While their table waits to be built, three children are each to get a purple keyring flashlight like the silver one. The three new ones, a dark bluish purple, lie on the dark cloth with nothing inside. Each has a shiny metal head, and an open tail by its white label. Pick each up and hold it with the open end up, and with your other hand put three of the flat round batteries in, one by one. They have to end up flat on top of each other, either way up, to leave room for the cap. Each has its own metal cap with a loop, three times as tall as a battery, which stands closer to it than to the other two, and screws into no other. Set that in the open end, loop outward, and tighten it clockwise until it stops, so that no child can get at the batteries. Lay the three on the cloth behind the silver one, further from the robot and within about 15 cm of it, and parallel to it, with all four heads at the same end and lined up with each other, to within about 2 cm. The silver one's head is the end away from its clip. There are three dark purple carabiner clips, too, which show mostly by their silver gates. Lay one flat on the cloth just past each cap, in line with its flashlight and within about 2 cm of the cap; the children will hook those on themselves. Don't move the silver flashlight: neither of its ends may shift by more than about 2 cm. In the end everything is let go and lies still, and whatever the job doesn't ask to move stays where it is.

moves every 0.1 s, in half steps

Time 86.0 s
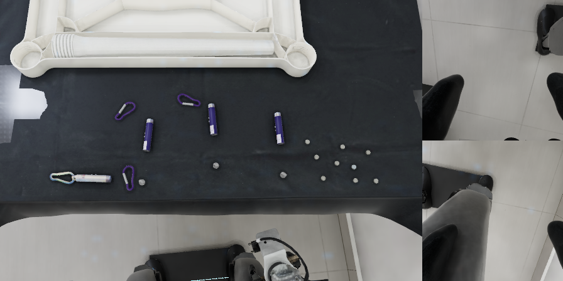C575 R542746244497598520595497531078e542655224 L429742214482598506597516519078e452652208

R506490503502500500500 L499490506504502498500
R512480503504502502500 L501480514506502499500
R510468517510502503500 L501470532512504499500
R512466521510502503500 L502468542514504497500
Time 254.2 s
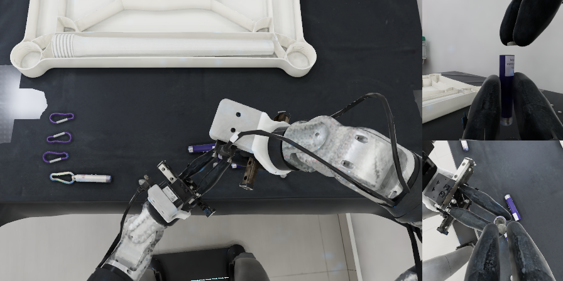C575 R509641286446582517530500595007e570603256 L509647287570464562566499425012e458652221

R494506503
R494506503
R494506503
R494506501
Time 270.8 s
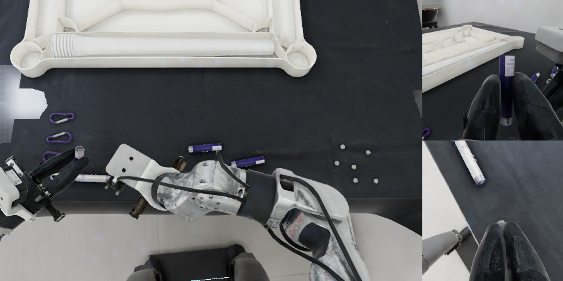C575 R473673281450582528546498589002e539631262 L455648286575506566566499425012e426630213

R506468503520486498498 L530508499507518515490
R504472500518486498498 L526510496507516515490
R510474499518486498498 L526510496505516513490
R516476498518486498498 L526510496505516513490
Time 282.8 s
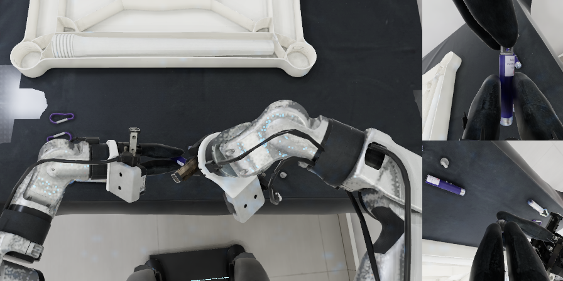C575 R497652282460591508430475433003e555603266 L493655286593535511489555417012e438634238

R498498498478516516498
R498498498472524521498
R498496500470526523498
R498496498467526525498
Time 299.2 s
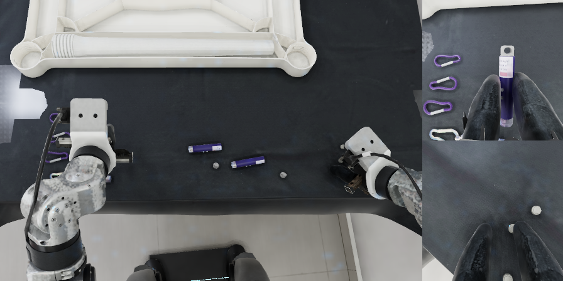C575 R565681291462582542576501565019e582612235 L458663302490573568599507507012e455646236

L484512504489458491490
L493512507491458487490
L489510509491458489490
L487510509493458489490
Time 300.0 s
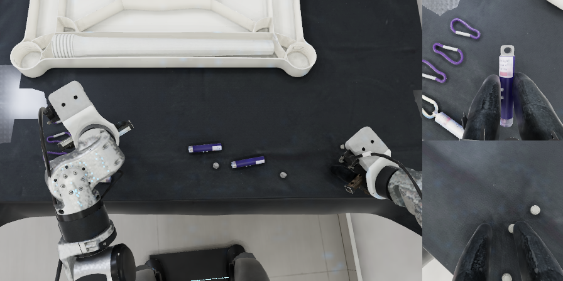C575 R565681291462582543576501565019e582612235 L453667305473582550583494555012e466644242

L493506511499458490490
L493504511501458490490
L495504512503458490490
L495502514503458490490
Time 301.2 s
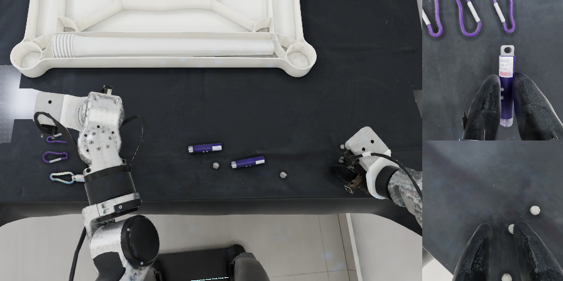C575 R565681291462582543576501565019e582612235 L449674308467591523510479597012e475635251

L495496512504486502490
L497494512503494506490
L497494514505496507490
L497492514505498507490
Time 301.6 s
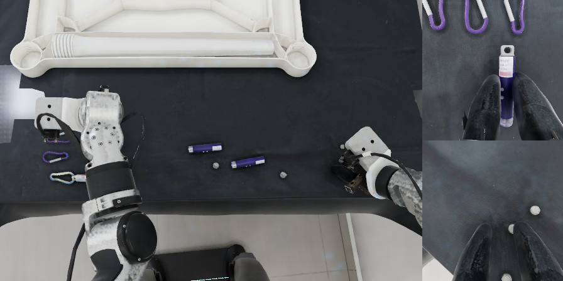C575 R565681291462582543576501565019e582612235 L449677308467592520502479598012e474633252

L497490514505498507490
L497490514503502508490
L497488514505504509490
L499488514505504509490
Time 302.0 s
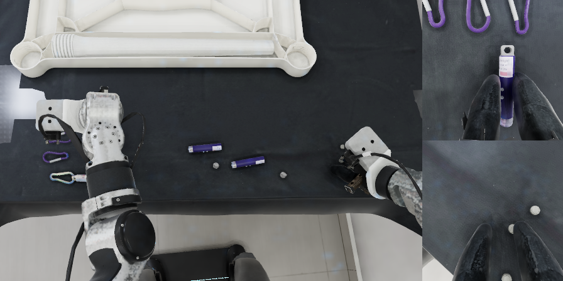C575 R565681291462582543576501565019e582612235 L449678308467592520499479598012e474633253

L499488514505504509490e510490505
L499490512503504508490
L499490512503506508490
L497488514503506510490
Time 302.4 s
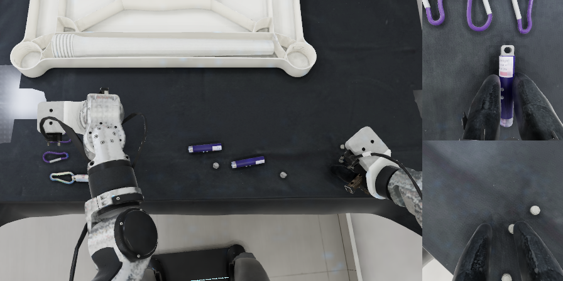C575 R565681291462582543576501565019e582612235 L449679308468593520498479598012e475633253

L498486516503508510490
L499486514503506510490
L496484516505506509490
L496484516505506509490
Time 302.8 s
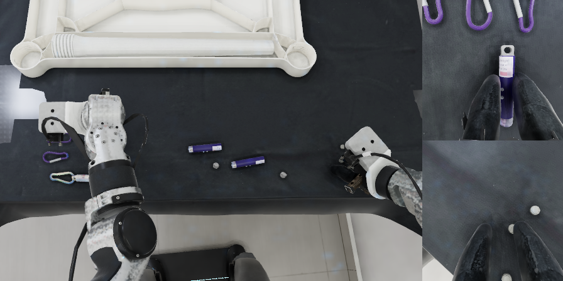C575 R565681291462582543576501565019e582612235 L449680308467593519499479598012e474632253

L497486514505506509490
L497488514503506508490
L499488514503506508490
L499488512503506508490
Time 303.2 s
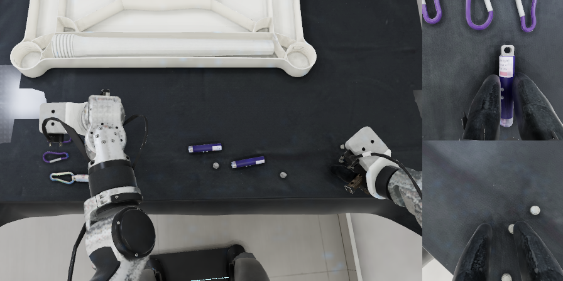C575 R565681291462582543576501565019e582612235 L449681308468593519499479598012e474632253

L499482514505506509490
L499482514505506509490
L499482514503506508490
L497484512503506508490
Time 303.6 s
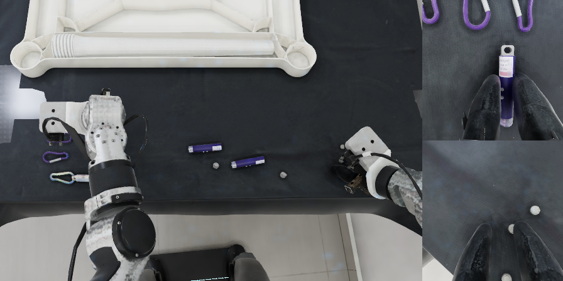C575 R565681291462582543576501565019e582612235 L449681309467592520500478598012e474632253

L497486510503504508490
L497488508503502506490
L499492506
L500496504
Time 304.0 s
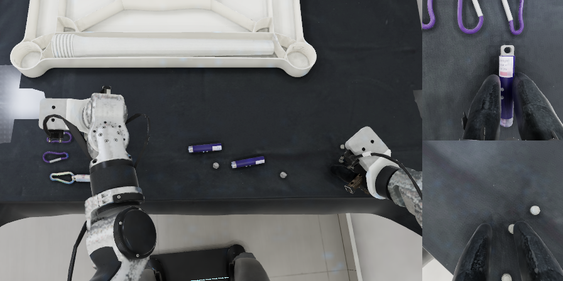C575 R565681291462582543576501565019e582612235 L448679310465591522502477597012e474632253

hold
hold
hold
hold
R502496502 L500502504
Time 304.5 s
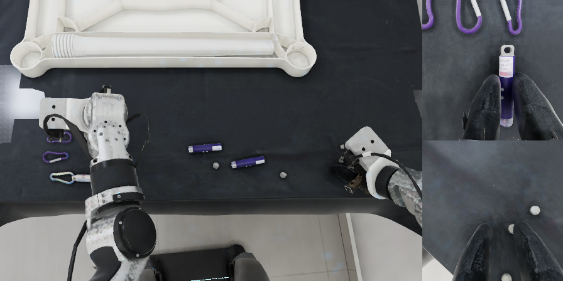C575 R565681291462582543576501565019e582612235 L448679310464591522502477597012e474632254

R504494502 L499506508
R508494505 L499510508
R507494507 L501514506
R511498509 L502512502
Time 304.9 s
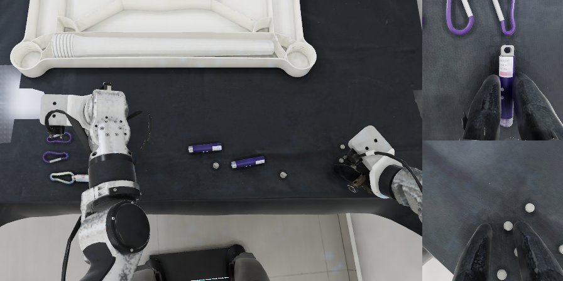C575 R566680291463582543576501565019e582611235 L448680312464590523502477597012e472630255

R509500509 L502508500
R505500507 L502506498498500498514
R499498506 L500502498498500498511
R496498504 L500502498500500498508
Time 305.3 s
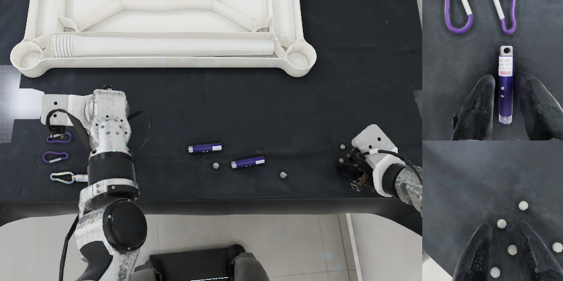C575 R568681291463583543576500565019e582612236 L448681312464591522503477597022e472629256

R496498504
R496500504
R498500504 L500504496
L500504496
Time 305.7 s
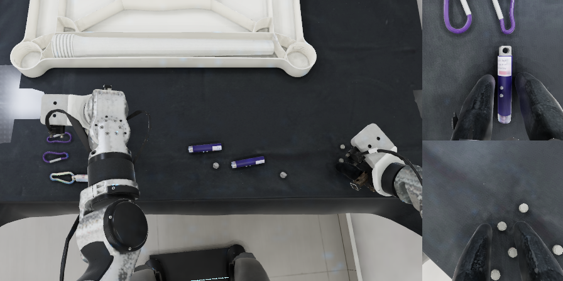C575 R567680292463582543576500565019e582612236 L448681312465591523503477597022e472629255

L500504498
L504490500
L508478501
L510466501
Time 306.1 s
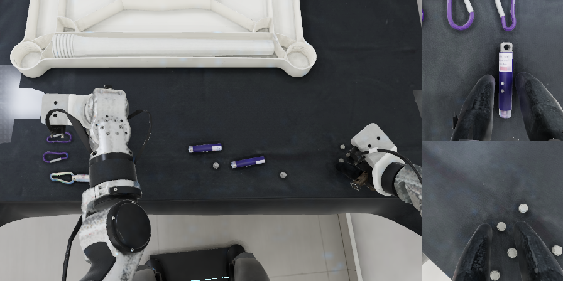C575 R567680292463582543576501565019e582612236 L449680311465591522502477597022e473630255

L506470503
L508470503500504502500
L508468501500510502500
L510468503500512502500
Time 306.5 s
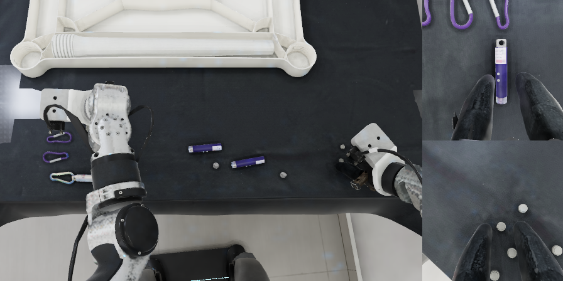C575 R567680292463582543576501565019e582612236 L451674311465591522505478597022e475630254

L512474505500522502500
L514482503498532502500
L518484504498542502500
L520486504496548502500
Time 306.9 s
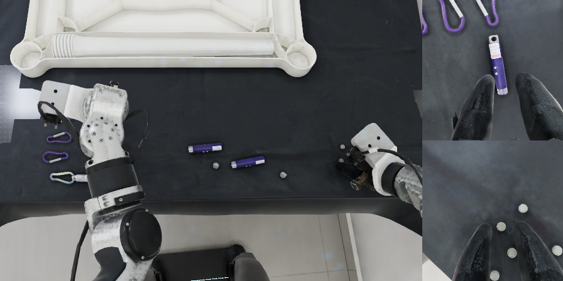C575 R567680292463582543576501565019e582612236 L452672311469591527523480595022e476632253

L522488504496550500500
L522488504496550500500
L520488504498548500505
L522490504498550502505
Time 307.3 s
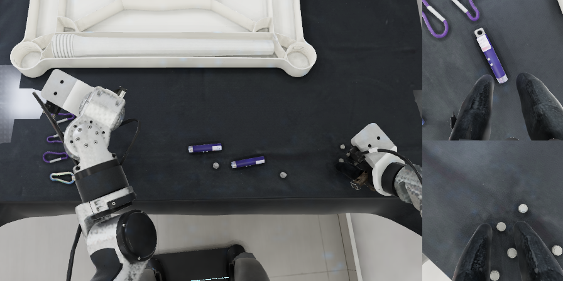C575 R567680292463582543576501565019e582612236 L455670312477592532549483586024e474633253

L522490502498550502500
L524492502498550502500
L526492502498550500500
L524492502498550500500e489490509
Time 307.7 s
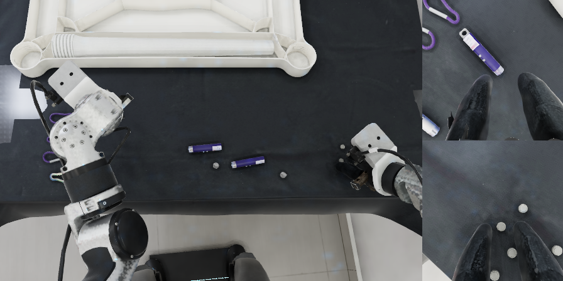C575 R567680292463582543576501565019e582612236 L458669312484592535568485571026e471633253

L526494500496550502500e487488509
L526496496496550502500
L524496496496548504500
L530492499498550502500
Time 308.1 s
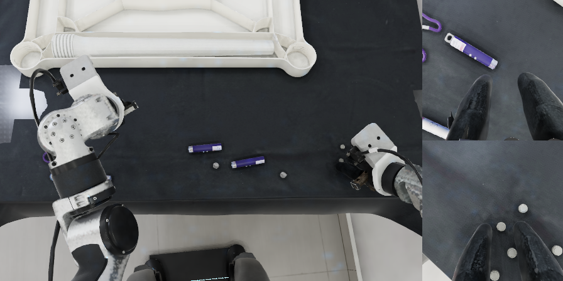C575 R567680292463582543576501565019e582612236 L461668311494593536588488547026e468631255

L532494499498550502500
L532494499498550500500
L532494497498550500500
L534494497498550500500
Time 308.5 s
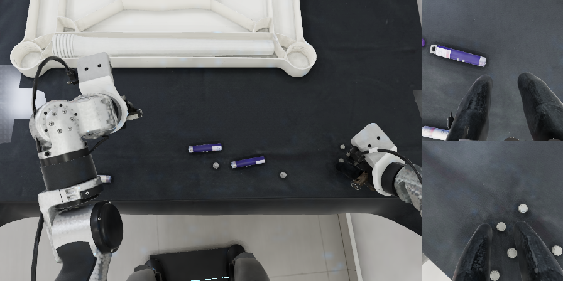C575 R567680292463582543576501565019e582612236 L465667311502594535597490520026e463629256

L535494495500550500500
L535496495500550500500
L537496493500550500500
L537498491498548500500
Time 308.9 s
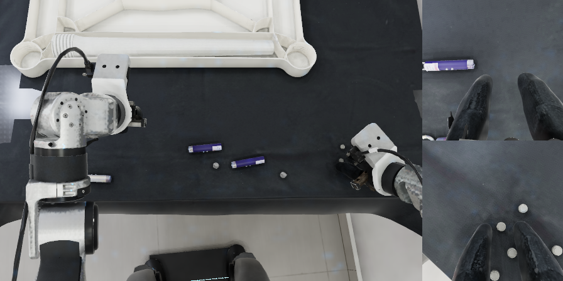C575 R567680292463582543576501565019e582612236 L469667310510594533599493491026e457625256

L539498492500548500500
L537498491500548500500e471464505
L537500491500548500500e475464506
L541500490500548496500
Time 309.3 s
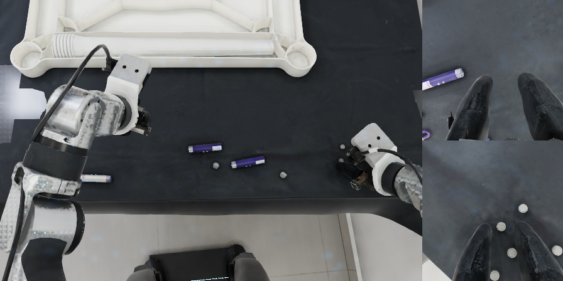C575 R567680292463582543576501565019e582612236 L474667308516594529593495463026e453620257

L544504486500546496500
L539500490502546498500
L537496493504544498500
L535496495504542498500
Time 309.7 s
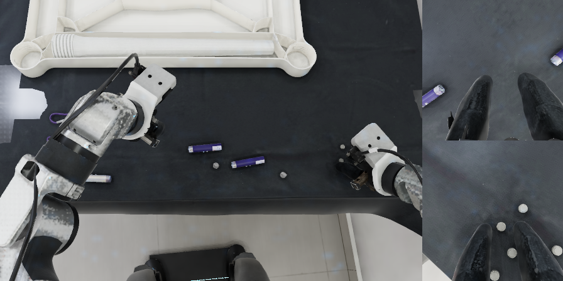C575 R567680292463582543576501565019e582612236 L480669305524595522579495439026e452617258

L524494498504530496500
L526494498504528496500
L528492499504530496500
L528490501504526496500
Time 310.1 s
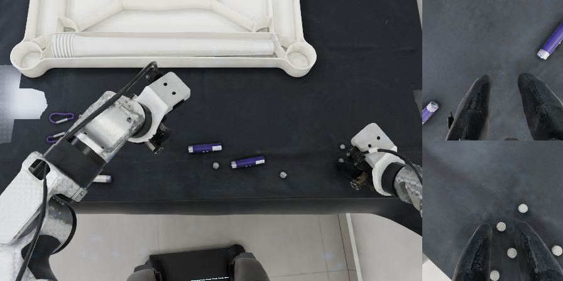C575 R567680292463582543576501565019e582612236 L484670303527595518566495425026e452616258

L528492501504528496500
L532492499505530494500
L530492499507528495500
L530492499505526494500
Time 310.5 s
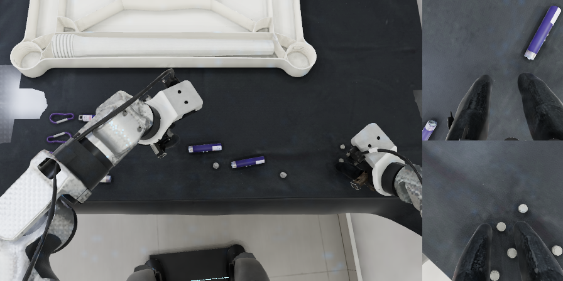C575 R567680292463582543576501565019e582612236 L488671302529595514553496415026e453615259

L532490499505526494500
L528490501505524494500
L524490504505518494500
L522490506505516494500
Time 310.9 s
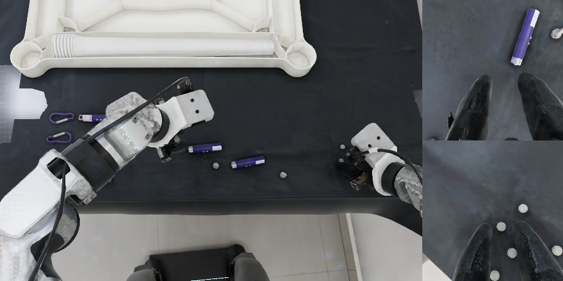C575 R567680292463582543576501565019e582612236 L492672299532594509538496407026e455615259

L524490506505514494500
L520488506505514494500
L520488506505512494500
L517488508505510494500
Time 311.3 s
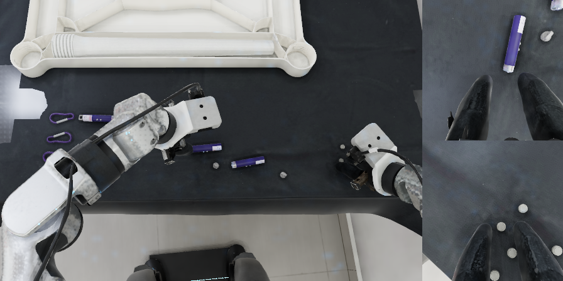C575 R567680292463582543576501565019e582612236 L495672298533594506528496404026e456615260

L517488508505508494500
L515486509505506494500
L513486509503506494500
L515486509503506494500
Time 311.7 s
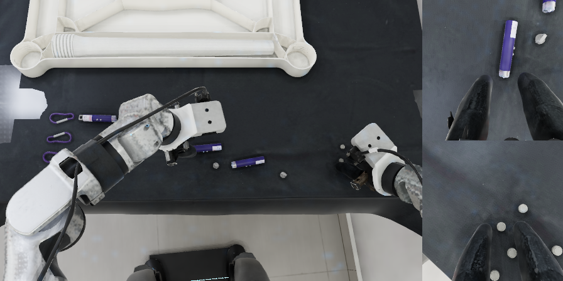C575 R567680292463582543576501565019e582612236 L497673297534594504522497403026e457615260

L513486511503504494500
L513486509505504494500
L511486509505504494500
L511486509505504494500
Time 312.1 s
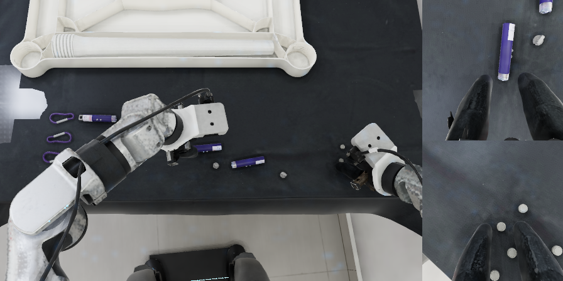C575 R567680292463582543576501565019e582612236 L497673297534594503518497402026e457615260

L513486509503504494500
L513486509503502492500
L513486509503502492500
L509486511503502494500
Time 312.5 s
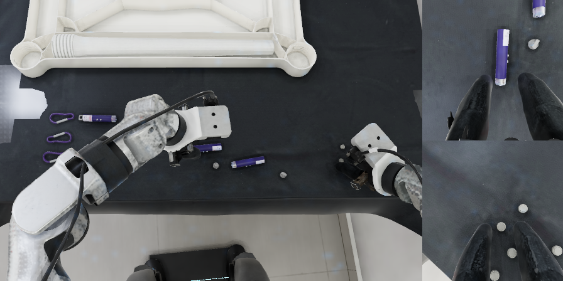C575 R567680292463582543576501565019e582612236 L499673296535594502514497401026e458615260

L509488511
L511488511503502494500
L511486511505502494500
L511484511505502494500
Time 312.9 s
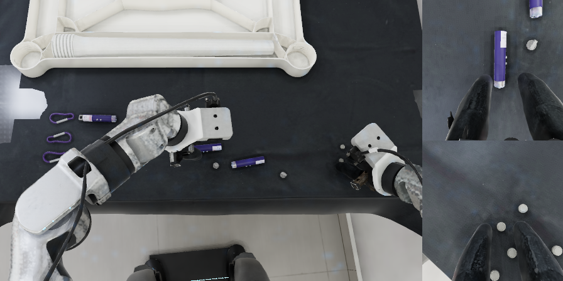C575 R567680292463582543576501565019e582612236 L499674296535594501511497401026e459615260

L511484509503502494500
L511484511503500494500
L509486511503498494500
L507486513505496494500
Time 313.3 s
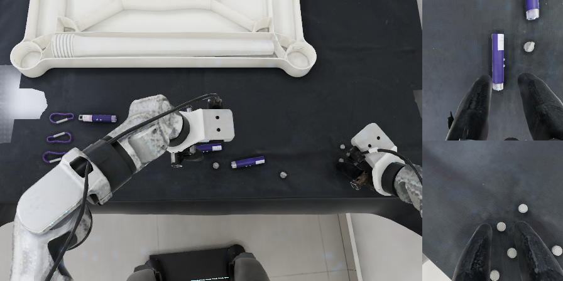C575 R567680292463582543576501565019e582612236 L500674295535594500509497400026e459615260

L507484513505496494500
L505484515503496494500
L505488511
L503492508
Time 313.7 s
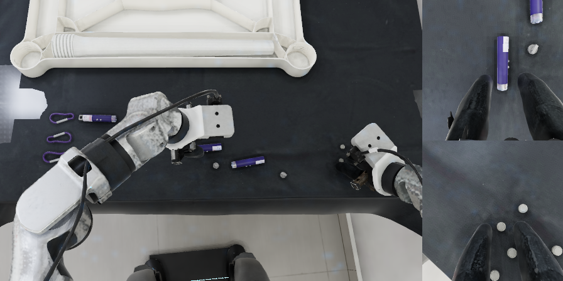C575 R567680292463582543576501565019e582612236 L501672297536593502510498401026e459615260

L504496502
hold
hold
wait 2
R500502500 L504508500
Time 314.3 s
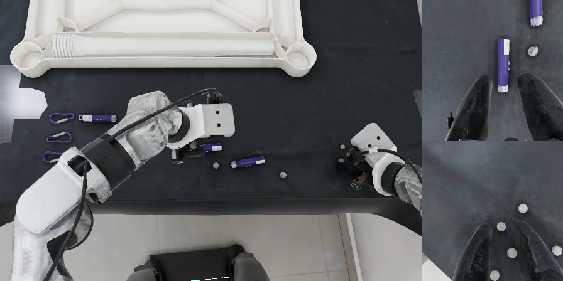C575 R567680292463582543576501565019e582612236 L501672297537593502510498401026e459615260

R500504500 L506514501500502500500
R500504500 L508520501
R500504500 L504524498
R500504498 L502524498500502502500
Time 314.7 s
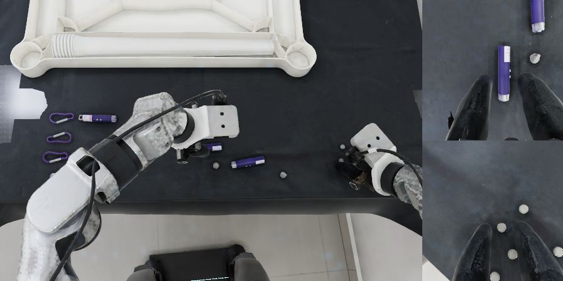C575 R567681292462582543576501565019e582613236 L503674297538593502509498400026e461616260

R500506498 L502522498
R502506498 L502520498
R502506498 L500518498
R502506496 L498518498
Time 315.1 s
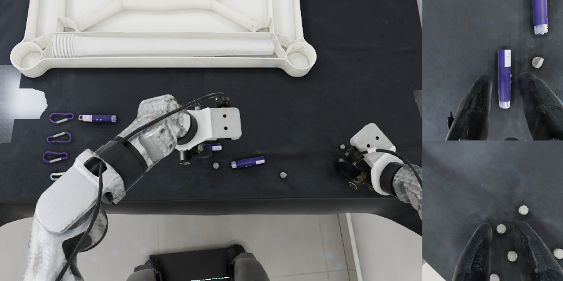C575 R567681292462582543576500565019e582613236 L504676297538593502508498400026e463618260

R502506496 L498518498
R502506496 L500516498500502502500
R502508496 L500516498
R500508496 L498516498
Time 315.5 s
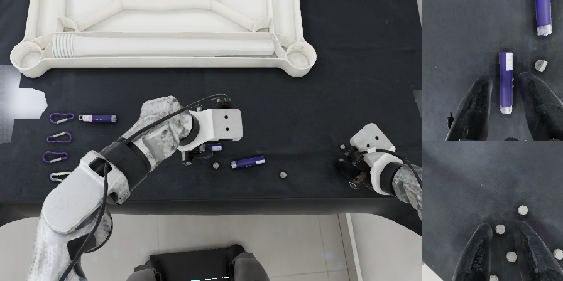C575 R567682293462582544576500565019e582613236 L505678298538593502508499400026e464619260

R500508496 L498514496
R500506496 L498514496
R502504496 L498512496
R500504496 L498512496
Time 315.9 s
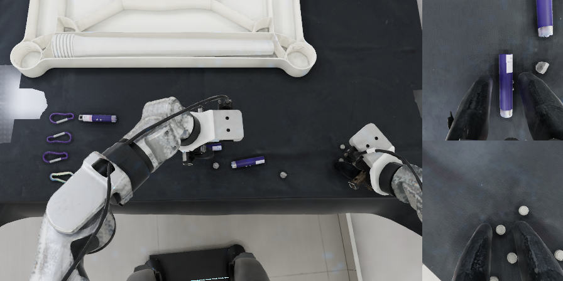C575 R567682293462582544576500565019e582614236 L505679298538593502508499400026e465619260

R500504496 L496512496
R502504496 L496514496
R500504496 L496514496
R500504496 L498514496
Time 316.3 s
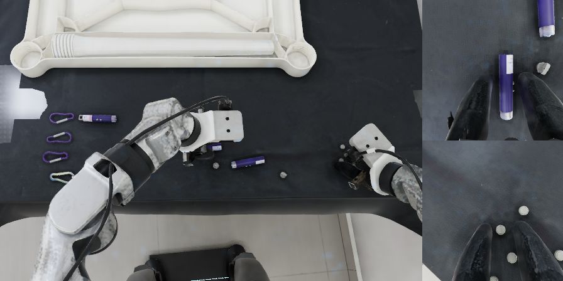C575 R567682293462582544576500565019e582614236 L505679298538593502508499400026e466620260

R500504496 L498514496
R500504496 L498514498
R500504496 L496514498
R500504496 L496514496
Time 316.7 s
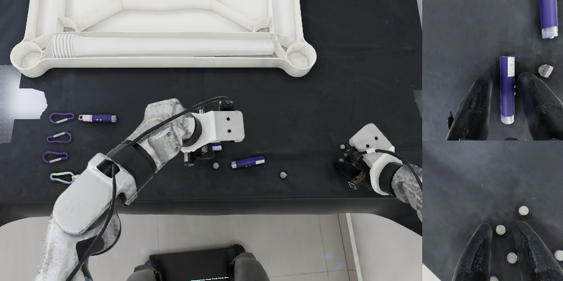C575 R567682293462582544576500565019e582614236 L506680298538593502508499400026e467620260

R500504496 L496512496
R500502496 L498510496
R500504496 L496508496
R500504496 L496508496
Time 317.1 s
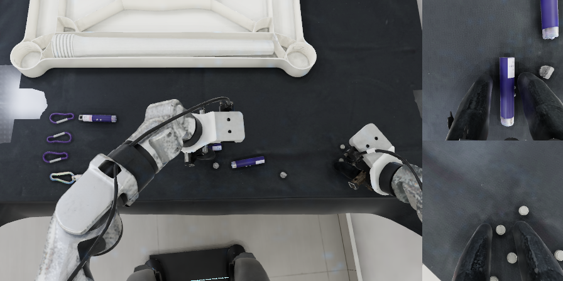C575 R567682293462582544576500565019e582614236 L506681298538593502508499400026e467620260

R502504496 L494508495
R500502496 L496506498
L498504498
hold
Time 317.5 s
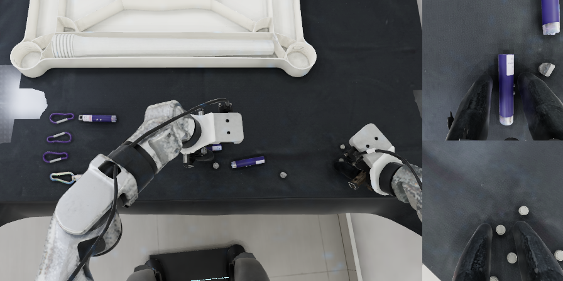C575 R567682293462582544576500565019e582614236 L505682297537593502508499400026e467621260

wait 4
R502500498
R502498496
R503498494
R502498496
R502500498
R502502500
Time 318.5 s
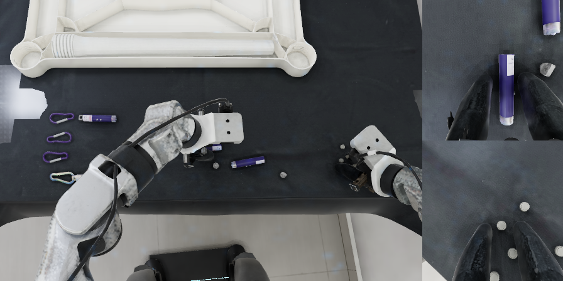C575 R567682292462582543575500566019e582613236 L505682298537593502508499400026e467621260

hold
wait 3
R498502500502502502487 L500500500498500500484
R498502500500502502487 L498500500498500500484
R500502500500502500494 L500500498498500500490
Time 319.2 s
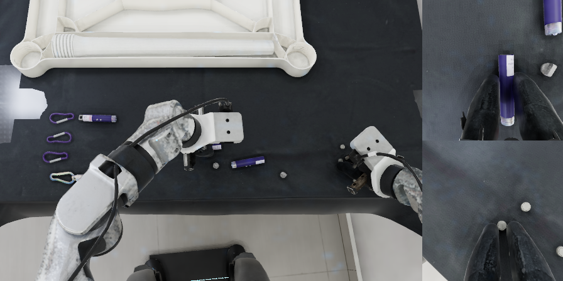C575 R567682292462581544575500566007e582613236 L505682298537593502508499400013e467621259

hold
hold
hold
L500500500500500500488
